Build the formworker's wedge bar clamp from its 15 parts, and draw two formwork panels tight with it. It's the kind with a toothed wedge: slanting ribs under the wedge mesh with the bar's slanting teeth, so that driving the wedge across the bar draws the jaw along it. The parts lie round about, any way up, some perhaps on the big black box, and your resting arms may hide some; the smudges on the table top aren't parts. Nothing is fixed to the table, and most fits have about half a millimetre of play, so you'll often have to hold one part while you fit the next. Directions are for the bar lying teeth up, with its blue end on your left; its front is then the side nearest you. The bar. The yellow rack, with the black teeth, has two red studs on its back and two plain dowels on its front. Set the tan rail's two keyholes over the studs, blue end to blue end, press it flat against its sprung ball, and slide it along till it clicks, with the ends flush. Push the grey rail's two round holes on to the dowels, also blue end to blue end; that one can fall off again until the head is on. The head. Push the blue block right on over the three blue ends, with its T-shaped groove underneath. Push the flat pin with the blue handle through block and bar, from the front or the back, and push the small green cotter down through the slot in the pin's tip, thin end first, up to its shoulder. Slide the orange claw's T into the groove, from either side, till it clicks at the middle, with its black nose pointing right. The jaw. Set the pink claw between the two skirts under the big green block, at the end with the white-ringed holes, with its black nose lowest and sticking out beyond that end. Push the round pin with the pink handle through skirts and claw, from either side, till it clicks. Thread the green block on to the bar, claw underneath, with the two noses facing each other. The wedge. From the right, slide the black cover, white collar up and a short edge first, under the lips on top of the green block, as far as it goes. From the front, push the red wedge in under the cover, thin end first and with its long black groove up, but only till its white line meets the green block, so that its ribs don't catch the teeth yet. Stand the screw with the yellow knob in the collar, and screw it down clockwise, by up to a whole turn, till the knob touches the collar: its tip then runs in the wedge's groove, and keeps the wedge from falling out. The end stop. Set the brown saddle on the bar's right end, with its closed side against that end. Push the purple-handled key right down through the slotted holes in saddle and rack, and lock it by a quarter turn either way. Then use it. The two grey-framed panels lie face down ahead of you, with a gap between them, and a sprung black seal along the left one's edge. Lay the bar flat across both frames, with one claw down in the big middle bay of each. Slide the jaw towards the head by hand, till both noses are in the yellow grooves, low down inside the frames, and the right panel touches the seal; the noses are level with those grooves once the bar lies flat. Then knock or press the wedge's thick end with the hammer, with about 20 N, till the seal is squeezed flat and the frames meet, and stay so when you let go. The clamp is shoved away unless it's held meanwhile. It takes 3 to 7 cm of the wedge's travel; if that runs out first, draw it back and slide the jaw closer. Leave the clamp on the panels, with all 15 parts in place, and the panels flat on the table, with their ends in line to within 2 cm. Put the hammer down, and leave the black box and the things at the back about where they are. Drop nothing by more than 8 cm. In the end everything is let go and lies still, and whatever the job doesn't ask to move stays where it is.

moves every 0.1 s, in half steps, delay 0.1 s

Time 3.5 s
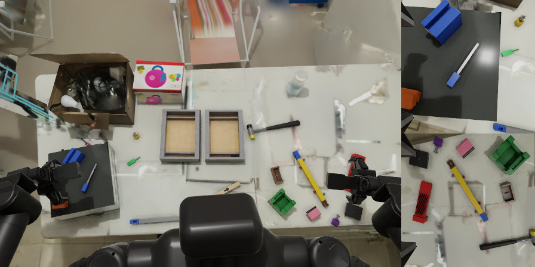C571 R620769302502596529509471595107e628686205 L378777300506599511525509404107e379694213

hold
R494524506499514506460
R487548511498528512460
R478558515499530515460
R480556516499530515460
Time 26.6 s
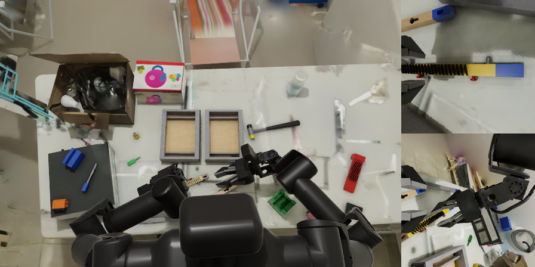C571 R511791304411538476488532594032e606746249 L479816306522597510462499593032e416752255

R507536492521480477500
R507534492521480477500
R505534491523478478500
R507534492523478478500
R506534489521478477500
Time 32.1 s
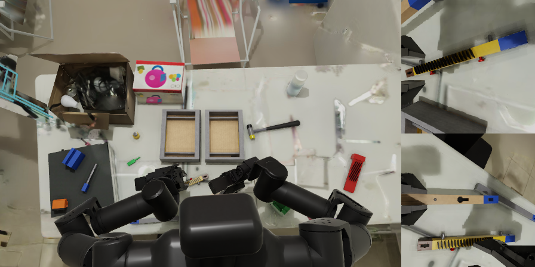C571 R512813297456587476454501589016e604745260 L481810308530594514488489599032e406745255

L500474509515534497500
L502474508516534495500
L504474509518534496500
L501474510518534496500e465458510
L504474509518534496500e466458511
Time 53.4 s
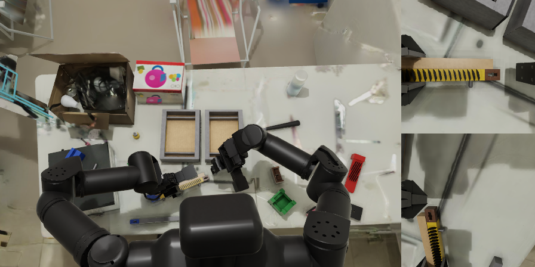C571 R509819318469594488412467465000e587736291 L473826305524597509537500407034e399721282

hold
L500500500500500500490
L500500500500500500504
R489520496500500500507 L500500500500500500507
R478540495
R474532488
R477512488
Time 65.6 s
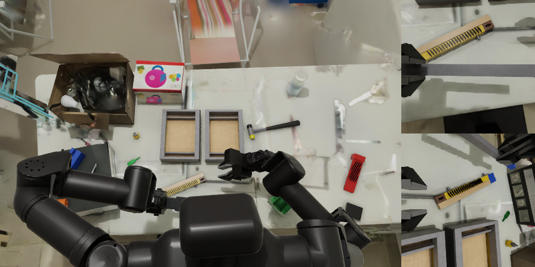C571 R515802314432573496503509600029e600750247 L462802286513599509489510401016e391702283

R502492496484520505500 L549470545510518490490
R500492496483520507500 L550478546513520489490
R502492496480520507500 L552486547515522490490
R502492496483518507500 L544492540511520492490
R502490496481518506500 L545494543511522492490
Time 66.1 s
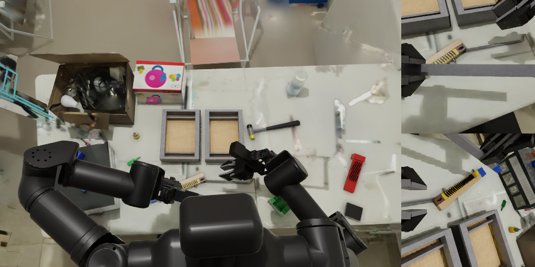C571 R516800314428569497521526594029e596752244 L476796298526595516473523406016e396697290

R503490495478522506500 L548498546514524492490
R502490496484518505500 L539500537512520495490
R502492496481518506500 L539502537512522495490
R502490496476522507500 L550500543515528494490
R501492498484516505500 L531500531511518497490
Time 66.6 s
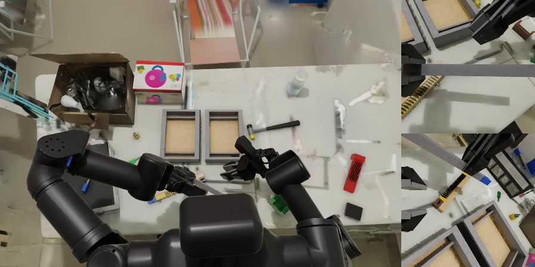C571 R518798314425566498534541585029e592754242 L488796307535592519458534416016e402694296

R502490496483516507500 L530500528511520497490
R503490495475522509500 L542500536514530496490
R504488497472526510500 L543500542517534498490
R504486497472526510500 L539500537517534498490
R505486498470526509500 L534502530516534500490
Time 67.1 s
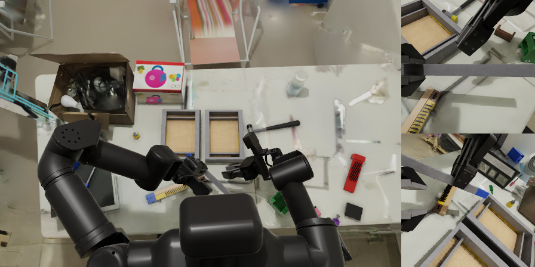C571 R519796313421561499547561564029e586757242 L500795317545587520439546436016e412690303

R505488498470524509500 L530504528516534500490
R506486501472524510500 L527506522515536501490
R508486502471526507500 L524510518514536503490
R519484503465530506500e577472526 L522512514514534503490
R521474503457536508500e561478517 L518512512512534502490
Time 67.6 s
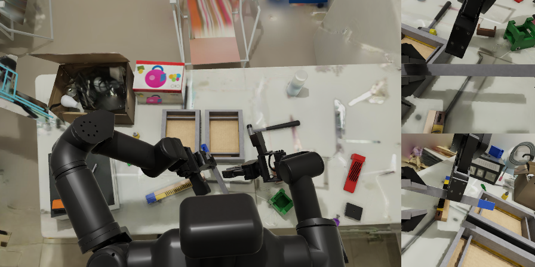C571 R519795312417555501551576542029e585757243 L508797322551585516422553466016e421687308

R522472505464530508500e554478513 L510508507508520502490
R514476508471526507500e541482509 L501502507504504500490
R509488509479520505500e531486506
R499502506487512502500
R490510497493504501500
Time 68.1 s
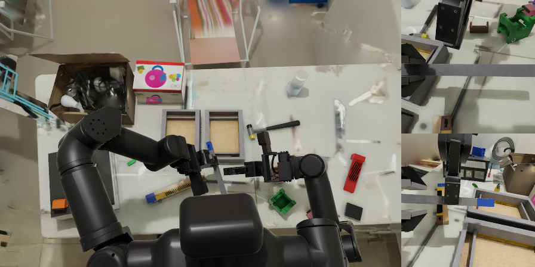C571 R520793313415553505552583519029e594754245 L510798323552584514419554478016e425686309

R483504498e518492505
R483504498496502503500e527486505
R489510494496500500500
R489508494
R494502499
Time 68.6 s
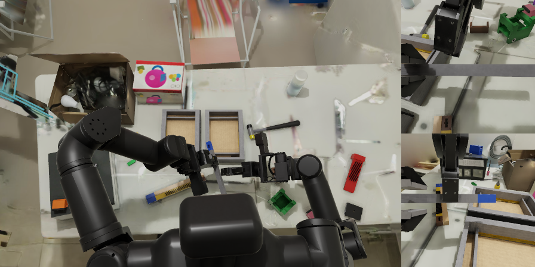C571 R518794313415552505552584515029e596752245 L510798323552584514419554478016e424686309

R496498498e514492503
R496498498e515492501
R497500496
R495498497
hold
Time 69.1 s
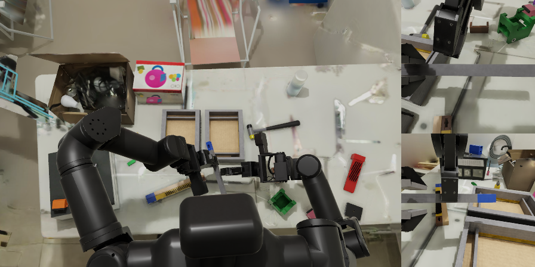C571 R517794313415552505552584515029e598751246 L510798323552584514419554478016e424686309

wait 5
R491504500
R484508500
R483510502
R486508501e514492512
R487506502e518488512
R492510498
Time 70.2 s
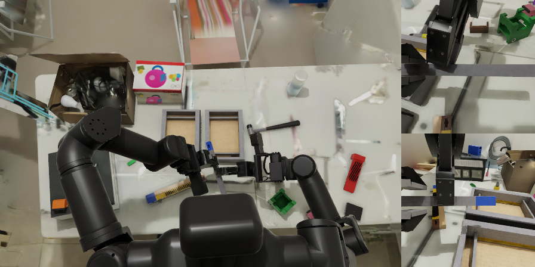C571 R513796314414551505552584514029e597752247 L510798323552584514419554478016e424686309

R491508500
R491506500
R493502501500500500471
R497502501500500500471
R500502500500500500483e507496504
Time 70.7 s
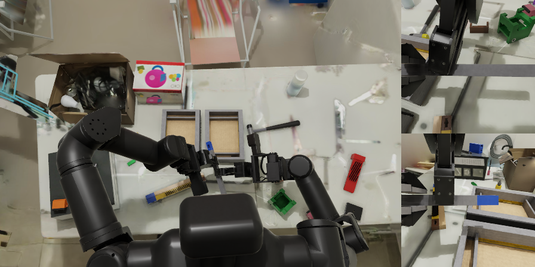C571 R512797313415552505552584515017e598751248 L510798323552584514419554478016e424686309

R500500500500500500485e507496504
R500498500500500500485
R500498500500500500485
hold
hold
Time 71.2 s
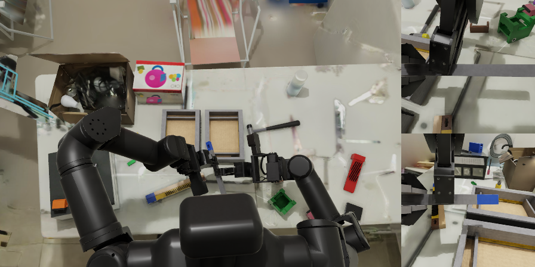C571 R512797313415552505552584515016e598751249 L510798323552584514419554478016e424686309

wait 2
L503500499500500500515
L503500499500500500515
L500500500500502500513
hold
L496502503
L496502503
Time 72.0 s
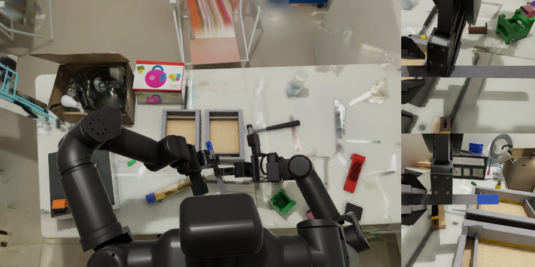C571 R511797313415552505552584515016e598751249 L511797323553584513419554479030e424686309

L496502503
L483476498
L467452494
L475464496
L489490499
L496502498
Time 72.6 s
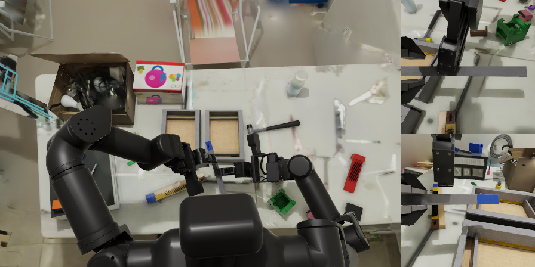C571 R511797313415552505552584515016e598751249 L507791322553584514419555479030e420681307

L496502500
hold
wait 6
R488506493509486496490 L477494501495484497500
R477512488516472491490 L453488499490470493500
R469510486519468490490 L441486500489466492500
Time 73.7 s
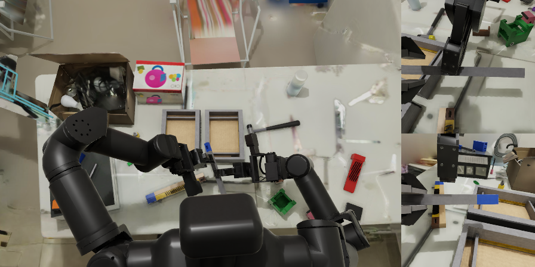C571 R510799313416554501553582522016e598751251 L503791322553584516421555472030e416681305

R469510486521468491490 L442488498489466492500
R469512481521466491490 L443486501490466490500
R469512481522466489490 L442486498489466492500
R470510484522468489490 L440486502489466492500
R468510483521468491490e497484548 L443486501490466490500
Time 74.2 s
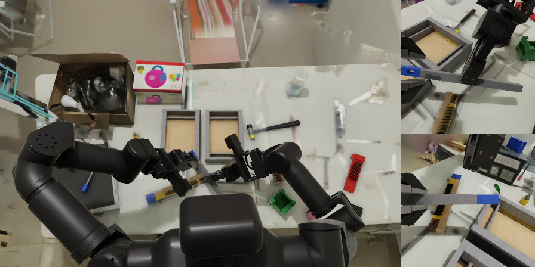C571 R503802309423563489550570551016e597749262 L488787322553581523439556444030e399681294

R470512484521468491490e496484550 L443486501490466490500
R473514483520466488490 L441486500489466492500
R470512484520466488490 L440486502489466492500
R466508484521466491490 L441486500490466490500
R467510482521466491490 L443486501490466490500
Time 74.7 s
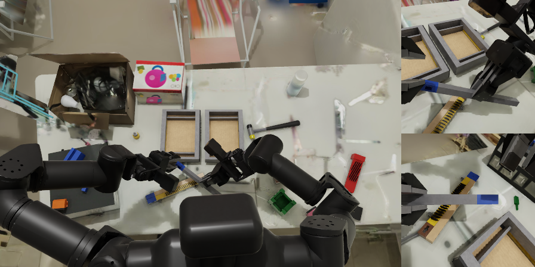C571 R496806305435573480537553576016e594746273 L472784322552580531464553423030e386682277

R467510482521468491490 L444486499489466492500
R467510482521468491490 L443486501489466492500
R467512482521466491490 L442486502490466490500
R467512482521466491490 L440486502490466490500
R468512483521466491490 L442484502490464490500
